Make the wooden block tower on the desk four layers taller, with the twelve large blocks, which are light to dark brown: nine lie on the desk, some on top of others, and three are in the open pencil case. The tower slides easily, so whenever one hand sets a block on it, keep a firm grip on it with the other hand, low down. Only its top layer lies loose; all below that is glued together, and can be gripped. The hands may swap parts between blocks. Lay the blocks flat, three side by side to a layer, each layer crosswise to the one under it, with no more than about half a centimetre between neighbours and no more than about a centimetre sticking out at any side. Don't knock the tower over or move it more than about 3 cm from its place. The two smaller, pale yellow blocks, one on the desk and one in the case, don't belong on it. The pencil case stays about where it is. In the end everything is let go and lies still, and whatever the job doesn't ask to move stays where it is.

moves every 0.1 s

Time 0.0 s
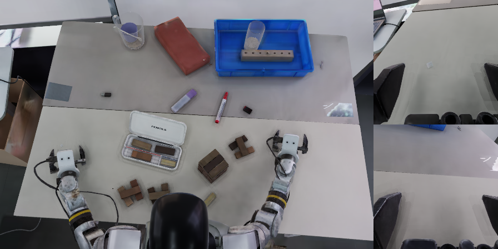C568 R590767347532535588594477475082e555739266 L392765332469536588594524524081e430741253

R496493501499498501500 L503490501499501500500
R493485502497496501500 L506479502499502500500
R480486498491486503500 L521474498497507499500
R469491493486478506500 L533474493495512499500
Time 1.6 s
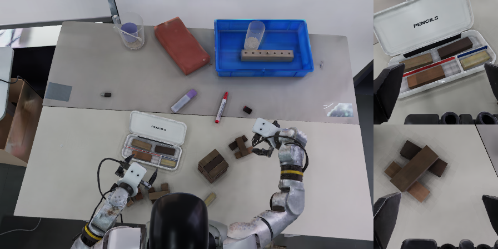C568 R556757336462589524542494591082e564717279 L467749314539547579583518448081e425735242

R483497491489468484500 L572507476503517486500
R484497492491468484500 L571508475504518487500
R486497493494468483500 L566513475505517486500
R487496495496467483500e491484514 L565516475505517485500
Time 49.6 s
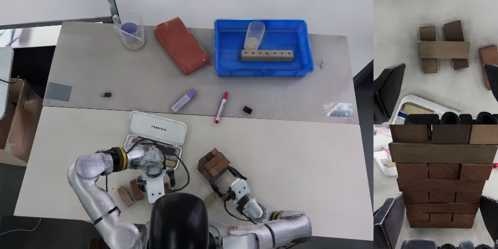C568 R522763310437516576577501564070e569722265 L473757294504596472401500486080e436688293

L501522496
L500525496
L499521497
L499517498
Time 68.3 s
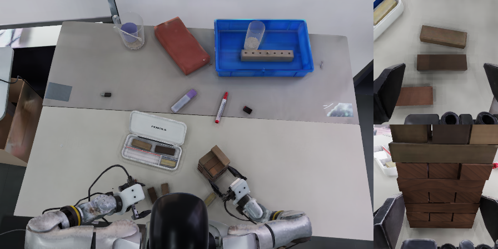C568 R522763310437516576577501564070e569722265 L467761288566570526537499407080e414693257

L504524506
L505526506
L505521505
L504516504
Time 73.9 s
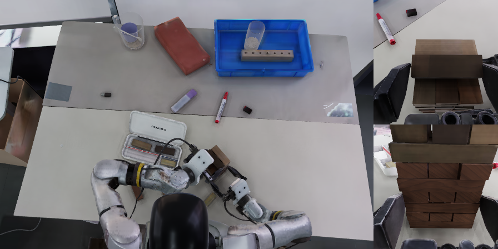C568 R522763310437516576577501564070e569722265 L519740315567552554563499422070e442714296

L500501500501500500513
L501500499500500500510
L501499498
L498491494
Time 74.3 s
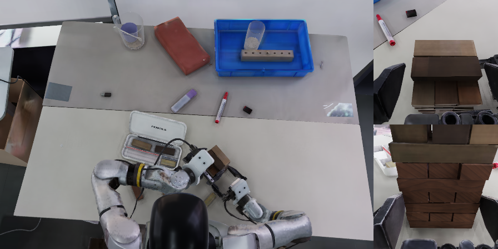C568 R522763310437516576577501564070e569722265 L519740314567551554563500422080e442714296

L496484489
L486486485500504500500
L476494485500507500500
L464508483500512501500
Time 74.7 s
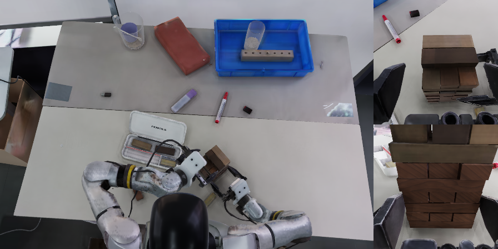C568 R522763310437516576577501564070e569722265 L512737311568551552560500420080e435710293

L460517479500516501500
L458523477500517501500e452497450
L462522474500518501500e462493450
L463522474500519502500
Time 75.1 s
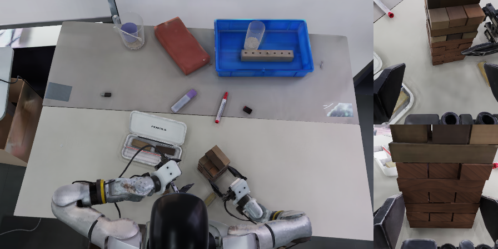C568 R522763310437516576577501564070e569722265 L495746304574555539547499412080e419708276

L460523474500519504500
L457528472498519506500
L454532470497519508500
L465527475497515507500
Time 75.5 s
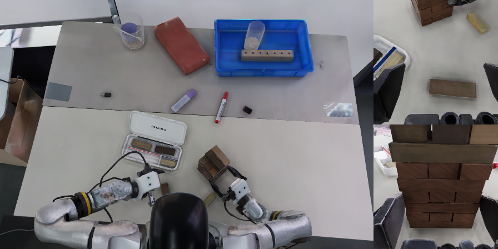C568 R522763310437516576577501564070e569722265 L480755296576561522527501404080e414701264

L475522480497512506500
L488513487497506503500
L493508492497502502500
L497504495
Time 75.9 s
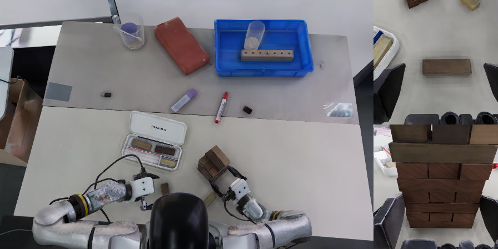C568 R522763310437516576577501564070e569722265 L476759293576564515519501402080e414701263

L497503496
L497503496
L497503496
L498502497
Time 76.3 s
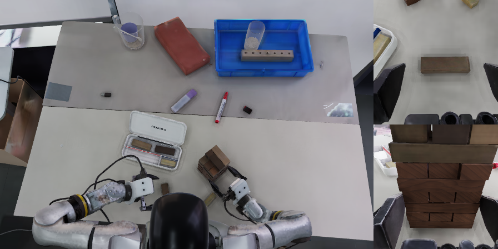C568 R522763310437516576577501564070e569722265 L475759292575564515519500402080e414701263

L499501498
hold
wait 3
L501508501
L503517503
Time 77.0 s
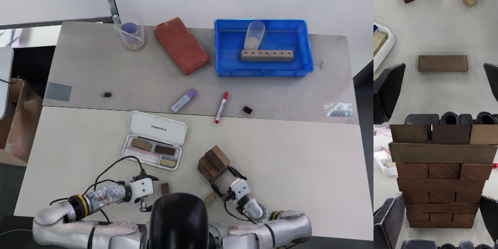C568 R522763310437516576577501564070e569722265 L475760292575564514519499402080e414701263

L505524504
L507525504
L506521503
L505517502
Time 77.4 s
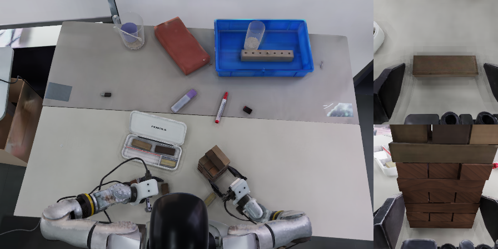C568 R522763310437516576577501564070e569722265 L479768292576564513519498402080e415709266

L503511501
L502507500
L501503500
hold
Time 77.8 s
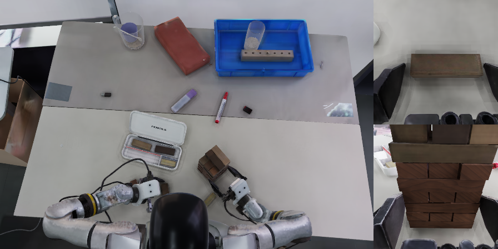C568 R522763310437516576577501564070e569722265 L479770292575564514519498402080e415711266

L501501500501500501476
L502500500501500500476
L503499498501501500487
L503499498501501500488
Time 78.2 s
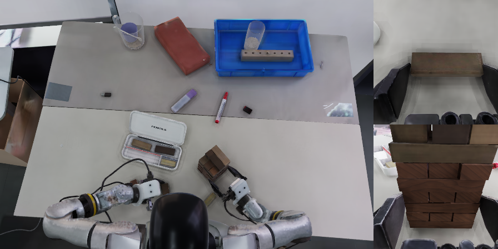C568 R522763310437516576577501564070e569722265 L479771292575565514520499402069e415711266

L503491497500501500488
L503483498500500500488
L512469505500497498490
L520460513501494496490
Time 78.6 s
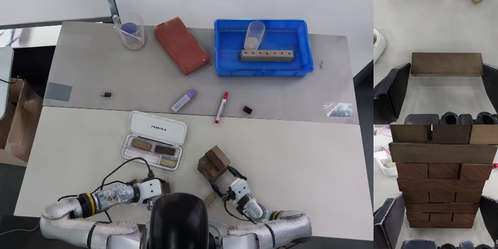C568 R522763310437516576577501564070e569722265 L482764293575564516521500402069e415708267

L532455518501490494490
L537456519500487494490
L538459517499485494490
L534464515499484495490
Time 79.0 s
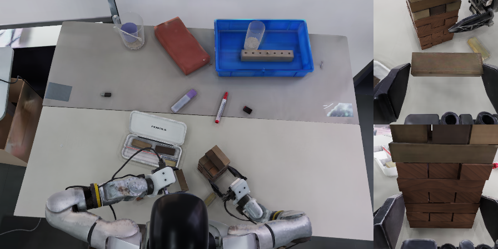C568 R522763310437516576577501564070e569722265 L493750300576559527533500406069e417707273

L528470514500484496490
L524475514501484496490
L522479514502483497490e525515528
L524480514502483497490
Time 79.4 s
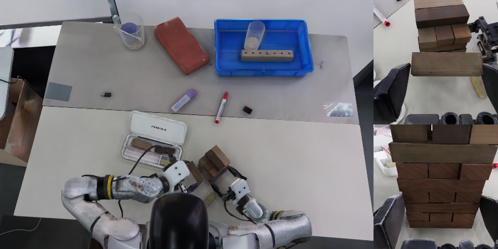C568 R522763310437516576577501564070e569722265 L505740304573554543552498415069e426712285

L523484513503485498490
L521489514503486499490
L512495510502491500490
L504497508501495500490
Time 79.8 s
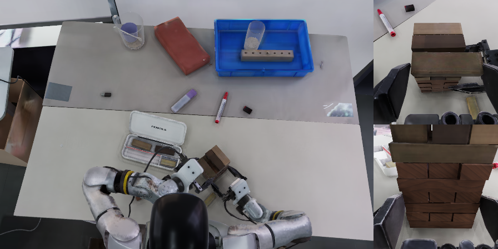C568 R522763310437516576577501564070e569722265 L512737307567552553562499421069e436716292

L499498506501497500490
L500496504
L501496503
L501496502
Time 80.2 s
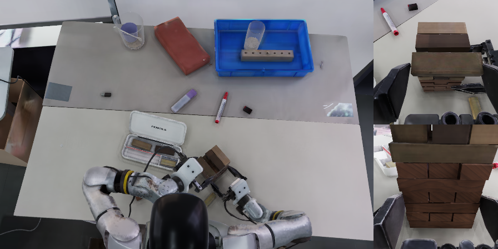C568 R522763310437516576577501564070e569722265 L511738307566552554563499422069e436716292

L501497502
L501497502
L501497501
hold
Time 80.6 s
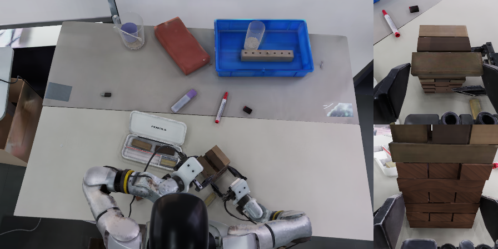C568 R522763310437516576577501564070e569722265 L511737308566551554564500423069e436716292

hold
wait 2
L502504502
L503507504
L503510507
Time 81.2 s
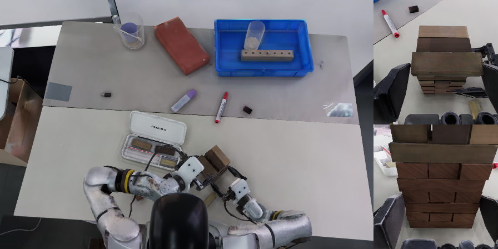C568 R522763310437516576577501564070e569722265 L512738309566551554564499423069e437717292

L503511507
L503509505
L503508504
L502506503
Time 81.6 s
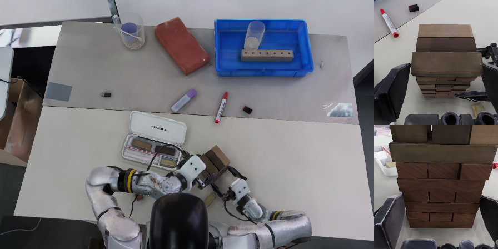C568 R522763310437516576577501564070e569722265 L514740310566551554564499423069e438718292

L501504502
L500503501
L500503500
L500502500
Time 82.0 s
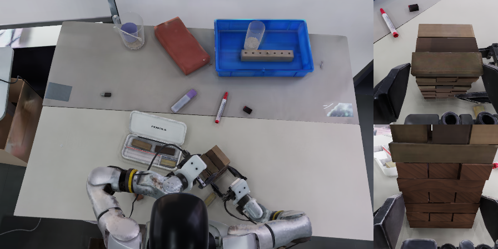C568 R522763310437516576577501564070e569722265 L514740311566551555564500423069e438719292

L499502500
L499501500500499500514
L499501501500499500512
L500500500500500500509
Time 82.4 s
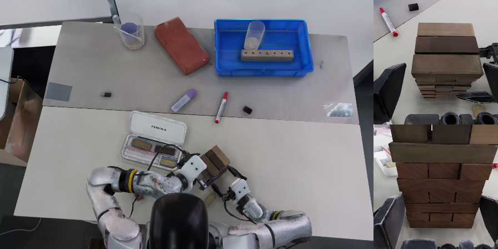C568 R522763310437516576577501564070e569722265 L514741311566551555564499423079e438719292

L501499499
L498491496
L496483492
L485489489497504503500
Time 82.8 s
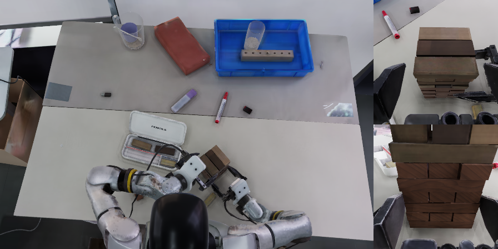C568 R522763310437516576577501564070e569722265 L513738310566551555564500423080e436717292

L475501489494507506500
L461515488491509510500e463484476
L455523484489512512500
L450526483488511513500
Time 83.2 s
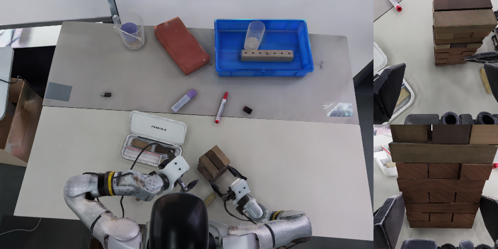C568 R522763310437516576577501564070e569722265 L500742307563563545559499419080e426711285

L450524484490511514500
L450522485491510514500
L447522485492509514500
L444521485492508515500
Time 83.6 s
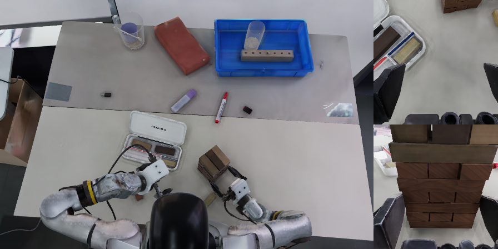C568 R522763310437516576577501564070e569722265 L480751302555578530550498413080e416702272

L442520485492508516500
L443517486493507516500
L440517485493505517500
L452513488494504514500
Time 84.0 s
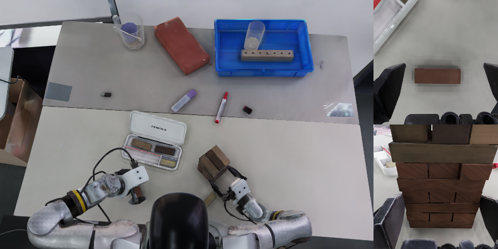C568 R522763310437516576577501564070e569722265 L457758296538591517542500409080e414693261

L464509491495503511500
L481506495497501506500
L489503497498499503500
L495502499
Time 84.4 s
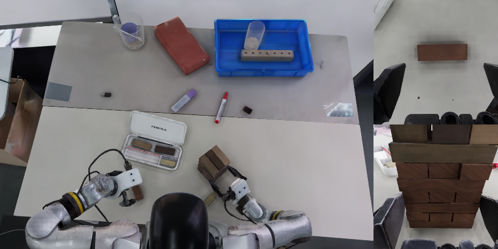C568 R522763310437516576577501564070e569722265 L452759294533593514539500408080e415691259

L495502499
L496502499
L497501498
L497501499
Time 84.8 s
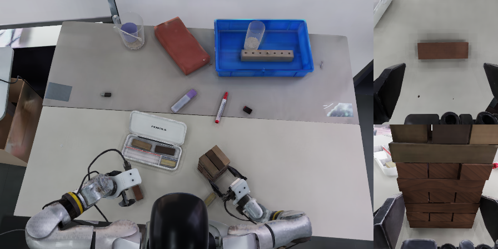C568 R522763310437516576577501564070e569722265 L451759294532594514540500408080e415691258

L498501499
hold
hold
hold
L500508501
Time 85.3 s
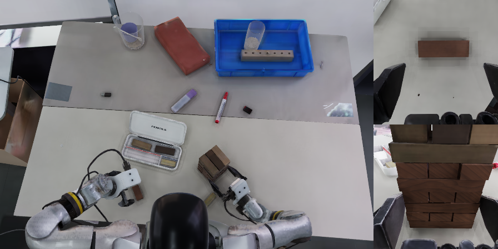C568 R522763310437516576577501564070e569722265 L451760294532594513540499408080e415691259

L501516503
L504522505
L504524506
L504520505
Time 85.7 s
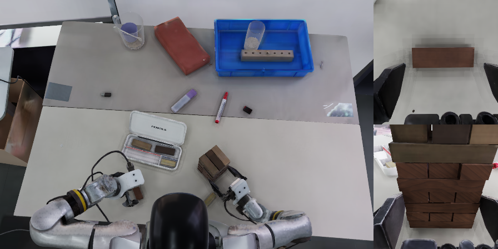C568 R522763310437516576577501564070e569722265 L453767295533594512541497409080e414697262

L504515504
L503509503
L502506502
L501502501
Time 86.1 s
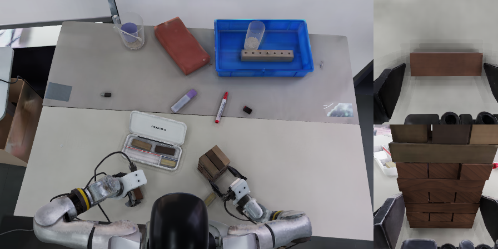C568 R522763310437516576577501564070e569722265 L454771296532594513541498409080e414701264

hold
L501500501501500500477
L502500500501500500477
L503499500500500500487
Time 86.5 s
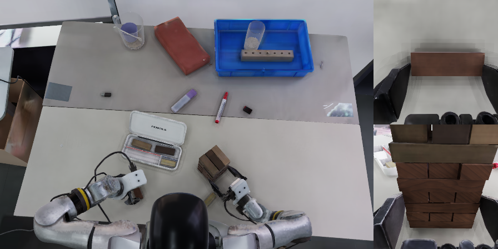C568 R522763310437516576577501564070e569722265 L453771296531594513541499409068e414701264

L503499500500500500489
L502491499500500499489
L502484499500501499489
L511471506500503500490
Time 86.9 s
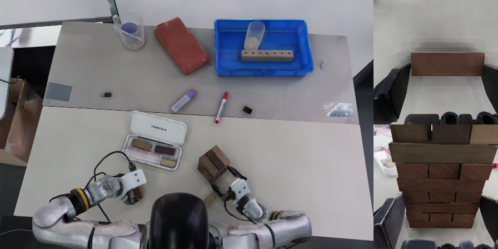C568 R522763310437516576577501564070e569722265 L454768296531594514541500409068e414699265

L520464513499505501490
L529461516497507503490
L533462516496509504490
L537462517495511505490
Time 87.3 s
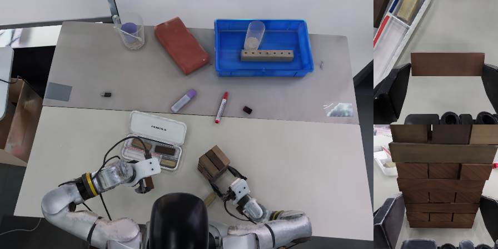C568 R522763310437516576577501564070e569722265 L465755302532594510530500405068e418700275

L538463519496512505490
L543465519497515505490
L544468520497517505490
L546472522500521504490
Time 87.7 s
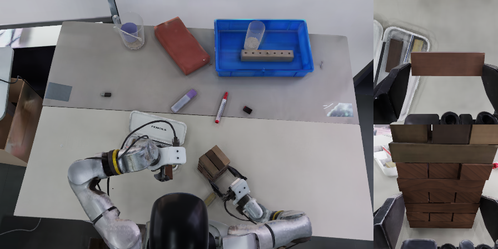C568 R522763310437516576577501564070e569722265 L484741308527596498504497400068e435694293

L547475521501524503490
L547479518501528502490
L545481518502530501490
L541484517503531499490
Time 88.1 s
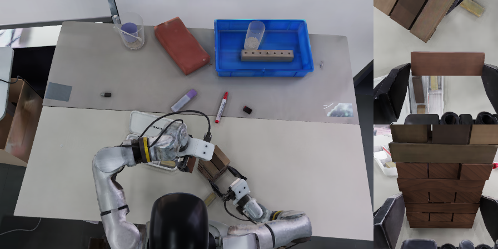C568 R522763310437516576577501564070e569722265 L499735312523597488473495404068e451687299

L539485516503531498490
L536487512503531497490
L535489509503531497490
L529494502503527497490
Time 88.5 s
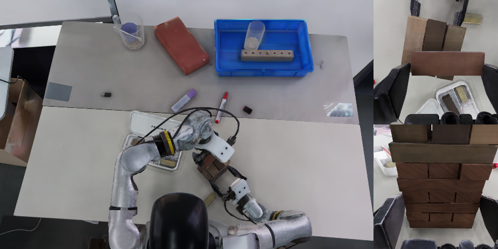C568 R522763310437516576577501564070e569722265 L515734313519596478434496425068e466689300

L525499497504523497490
L513498498503513497490
L506496501502506498490
L501495503
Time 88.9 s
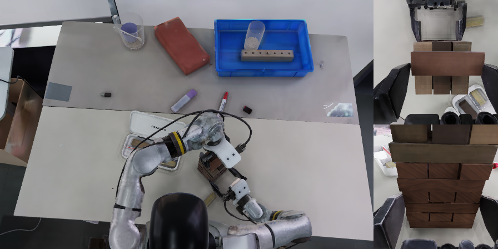C568 R522763310437516576577501564070e569722265 L519734312517595476422498437068e472691299

L501495504
L502496503
L502495503
L501496502
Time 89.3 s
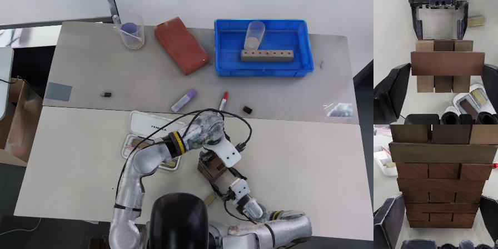C568 R522763310437516576577501564070e569722265 L520734312518595476423499437068e472691299

L501497501
L500498501
hold
hold
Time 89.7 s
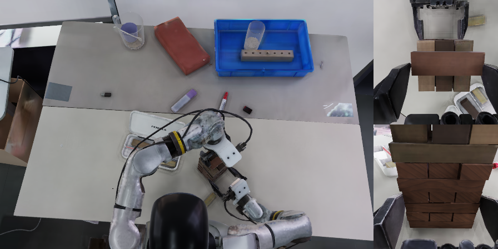C568 R522763310437516576577501564070e569722265 L520733312518596477422499437068e472690299

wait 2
L501503498
L502507496
L503510495
L502513495
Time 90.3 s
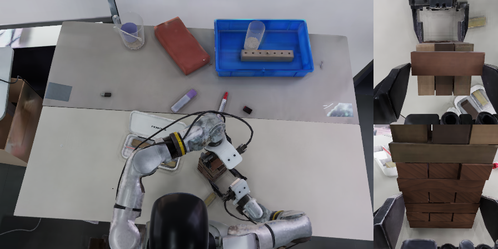C568 R522763310437516576577501564070e569722265 L520734311518596477422500437068e472690299

L502512495
L502511495e501497499
L502508496e502496499
L501506495
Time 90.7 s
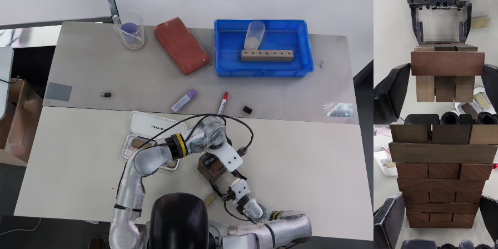C568 R522763310437516576577501564070e569722265 L521737311517596478422500437068e473690299

L501504496
L501503496
L500502497
L501502497
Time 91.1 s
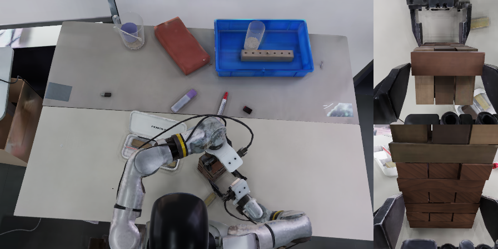C568 R522763310437516576577501564070e569722265 L521738311517596478422500437068e473690299

L500502498499499500514
L500501499499499500513
L500501499499500500510
hold
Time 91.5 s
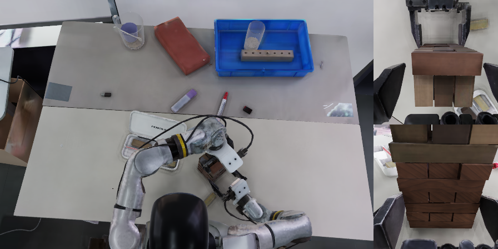C568 R522763310437516576577501564070e569722265 L521738310518596478422499437080e473689298

L499494501e500491497
L497487502e499486497
L486483506505502504500
L476484511510503508500
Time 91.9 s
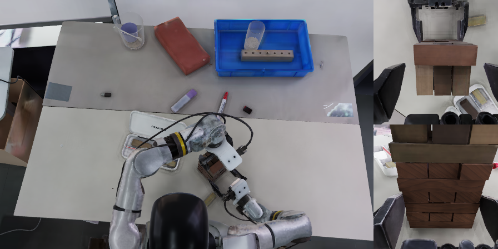C568 R522763310437516576577501564070e569722265 L519734312516597480422500437080e471685297

L459494515516508513500
L448505520520512516500
L439516522522517515500
L438521521521521513500
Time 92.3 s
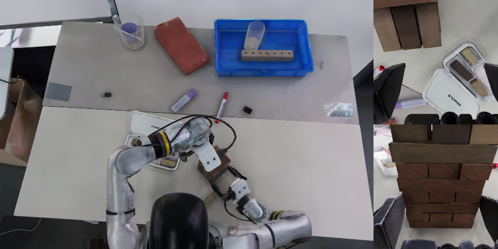C568 R522763310437516576577501564070e569722265 L500735319499600501415500448080e461680297

L438525520517524510500
L440528519514527508500
L445529518510527505500
L450527516507528504500
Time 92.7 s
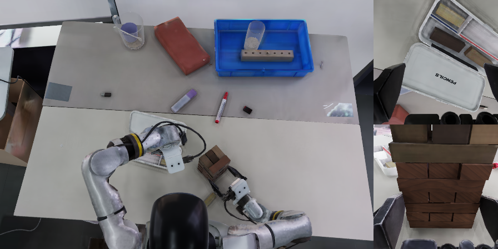C568 R522763310437516576577501564070e569722265 L480744326497598517404501473080e446681295

L456523516504527503500
L459521517502526503500
L461518518499525502500
L462517517497524503500
